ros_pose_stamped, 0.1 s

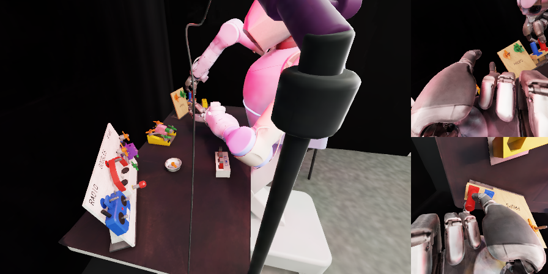R 522 -471 116, -16 -23 -96, -69 72 -5, 17, tips -48 -76 196, -46 -102 198, -28 -75 101, -8 -76 93, 11 -84 84. L 453 -110 199, 53 -68 51, 23 -46 -86, 34, tips -49 74 196, -47 116 195, -28 79 96, -7 80 91, 13 87 82. Camera 236 816 597, 12 -82 -55, -99 -15 0
right_pose: {position: {x: 0.5220, y: -0.4713, z: 0.1162}, orientation: {x: 0.366, y: -0.920, z: 0.076, w: 0.117}}
right_gripper: {position: 0.0166}
right_thumb: {thumb_x: -0.0483, thumb_y: -0.0764, thumb_z: 0.1965}
right_index: {index_x: -0.0462, index_y: -0.1024, index_z: 0.1975}
right_middle: {middle_x: -0.0282, middle_y: -0.0745, middle_z: 0.1008}
right_ring: {ring_x: -0.0084, ring_y: -0.0760, ring_z: 0.0929}
right_little: {little_x: 0.0113, little_y: -0.0839, little_z: 0.0837}
left_pose: {position: {x: 0.4530, y: -0.1103, z: 0.1995}, orientation: {x: -0.184, y: 0.460, z: -0.836, w: 0.238}}
left_gripper: {position: 0.0338}
left_thumb: {thumb_x: -0.0493, thumb_y: 0.0735, thumb_z: 0.1958}
left_index: {index_x: -0.0474, index_y: 0.1164, index_z: 0.1949}
left_middle: {middle_x: -0.0277, middle_y: 0.0788, middle_z: 0.0963}
left_ring: {ring_x: -0.0068, ring_y: 0.0802, ring_z: 0.0907}
left_little: {little_x: 0.0125, little_y: 0.0866, little_z: 0.0822}

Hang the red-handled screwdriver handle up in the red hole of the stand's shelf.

right_pose: {position: {x: 0.5220, y: -0.4713, z: 0.1162}, orientation: {x: 0.366, y: -0.920, z: 0.077, w: 0.113}}
right_gripper: {position: 0.0269}
right_thumb: {thumb_x: -0.0491, thumb_y: -0.0750, thumb_z: 0.1971}
right_index: {index_x: -0.0461, index_y: -0.1021, index_z: 0.1974}
right_middle: {middle_x: -0.0281, middle_y: -0.0745, middle_z: 0.1009}
left_pose: {position: {x: 0.4530, y: -0.1103, z: 0.1994}, orientation: {x: -0.184, y: 0.460, z: -0.835, w: 0.238}}
left_gripper: {position: 0.0361}
left_thumb: {thumb_x: -0.0490, thumb_y: 0.0741, thumb_z: 0.1956}
left_index: {index_x: -0.0471, index_y: 0.1156, index_z: 0.1947}
